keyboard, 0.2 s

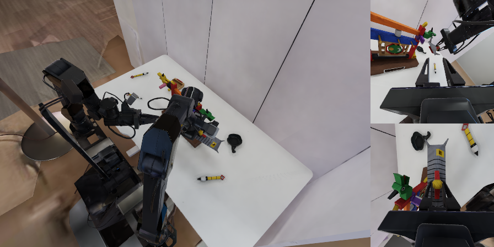R 59 691 433, 37 92 15, -48 33 -81, 22. L -120 650 471, 99 9 5, 9 -55 -83, 35. Camera 900, 0 82 57, 100 0 0

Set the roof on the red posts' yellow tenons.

R> a23 f15 w7 k2 e1 x22 L> a2 f15 s18 k3 q5 l1
